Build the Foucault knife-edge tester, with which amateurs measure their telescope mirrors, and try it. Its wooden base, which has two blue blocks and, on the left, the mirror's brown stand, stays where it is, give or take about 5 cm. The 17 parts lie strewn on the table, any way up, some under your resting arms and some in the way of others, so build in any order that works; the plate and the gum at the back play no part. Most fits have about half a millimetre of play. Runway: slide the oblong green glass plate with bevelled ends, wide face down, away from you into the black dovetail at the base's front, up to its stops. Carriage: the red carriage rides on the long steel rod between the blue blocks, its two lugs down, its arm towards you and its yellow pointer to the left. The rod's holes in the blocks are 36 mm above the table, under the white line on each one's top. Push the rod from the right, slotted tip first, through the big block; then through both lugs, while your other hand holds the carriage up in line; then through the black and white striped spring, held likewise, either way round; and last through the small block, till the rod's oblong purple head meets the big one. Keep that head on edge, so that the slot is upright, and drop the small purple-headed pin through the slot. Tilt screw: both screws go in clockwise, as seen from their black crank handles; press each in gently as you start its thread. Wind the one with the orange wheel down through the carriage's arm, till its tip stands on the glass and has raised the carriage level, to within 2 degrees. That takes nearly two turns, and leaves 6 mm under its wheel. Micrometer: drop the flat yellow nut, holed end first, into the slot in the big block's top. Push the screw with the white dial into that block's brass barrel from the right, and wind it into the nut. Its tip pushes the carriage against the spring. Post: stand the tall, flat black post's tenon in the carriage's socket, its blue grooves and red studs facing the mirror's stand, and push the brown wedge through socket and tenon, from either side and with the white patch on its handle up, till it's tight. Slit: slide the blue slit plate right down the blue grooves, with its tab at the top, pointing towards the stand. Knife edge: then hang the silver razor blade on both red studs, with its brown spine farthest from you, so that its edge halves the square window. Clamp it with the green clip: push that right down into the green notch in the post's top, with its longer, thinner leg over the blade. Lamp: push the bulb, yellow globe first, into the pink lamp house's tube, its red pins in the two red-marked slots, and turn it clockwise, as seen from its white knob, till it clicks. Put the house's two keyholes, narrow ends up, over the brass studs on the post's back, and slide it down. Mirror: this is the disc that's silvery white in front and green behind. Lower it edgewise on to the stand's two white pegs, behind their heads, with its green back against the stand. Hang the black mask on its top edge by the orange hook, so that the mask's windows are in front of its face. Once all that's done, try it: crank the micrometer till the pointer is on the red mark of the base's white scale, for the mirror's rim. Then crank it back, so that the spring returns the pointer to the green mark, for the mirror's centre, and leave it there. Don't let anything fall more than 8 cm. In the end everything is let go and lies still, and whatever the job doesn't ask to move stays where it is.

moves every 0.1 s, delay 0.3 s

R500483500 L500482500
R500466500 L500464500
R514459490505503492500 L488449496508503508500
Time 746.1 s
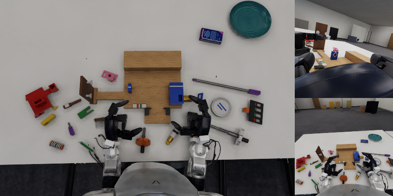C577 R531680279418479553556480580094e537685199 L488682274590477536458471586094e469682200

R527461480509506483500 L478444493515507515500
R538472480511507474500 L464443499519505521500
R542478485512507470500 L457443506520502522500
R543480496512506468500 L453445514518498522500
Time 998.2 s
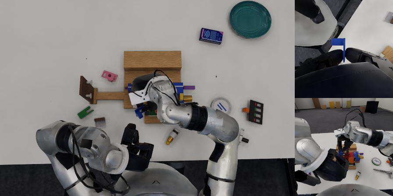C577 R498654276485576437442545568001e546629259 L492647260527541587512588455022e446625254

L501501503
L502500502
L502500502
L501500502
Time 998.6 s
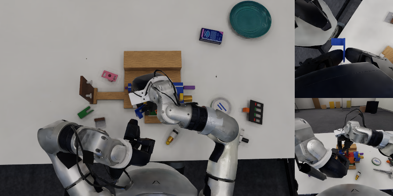C577 R498654276485576437442545568001e546629259 L493648263527540588510589456022e446625254

hold
hold
hold
hold
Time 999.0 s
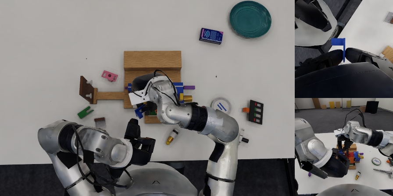C577 R498654276485577437442545568001e546629259 L493648264526540588511589456022e446625255

hold
L501501502
L501502505
L501502505
L501502507
L501503506
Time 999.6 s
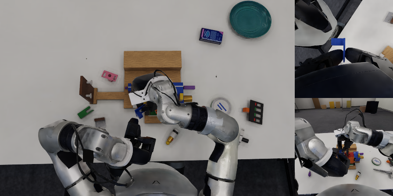C577 R498654276485577437442545568001e546629259 L493649264527541587511589455022e446626255

L501502506
L501502506501500500500
L502503507
L501502505
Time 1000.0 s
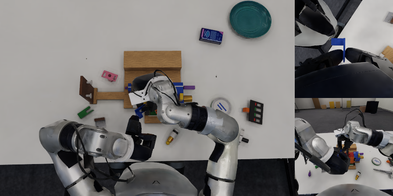C577 R498654276485577437442545568001e546629259 L493650266526541587512588455022e446627255

L501502506
L501502506
L501502506
L501502506
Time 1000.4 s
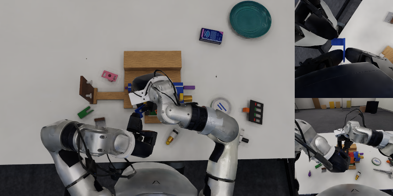C577 R498654276485577437442545568001e546629259 L494651268526542587512588454022e447628255

L502503507
L502502506
L501501503e496495496
Le495493496
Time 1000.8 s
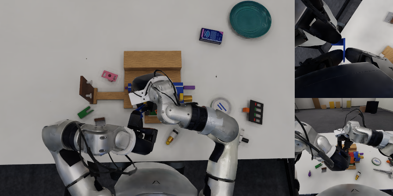C577 R498654276485577437442545568001e546629259 L494651270526542587512588454022e447629255

hold
hold
hold
hold
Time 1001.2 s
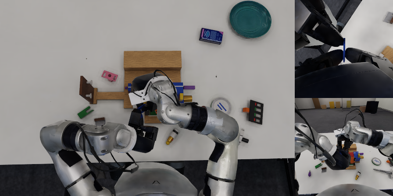C577 R498654276485577438442544569001e546629259 L495652271525542587512588454022e446628255

hold
L500499501500500500476
L499499501500500500476
L499499501500499500486
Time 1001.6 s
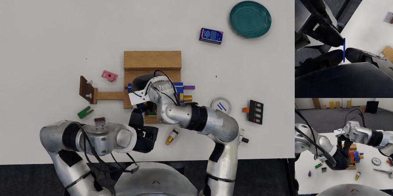C577 R498654276485577437442544569001e546629259 L495652271526541587512588455022e446628255

L499500500500499500494
L499500500500500500494
L499500500500500500494
hold
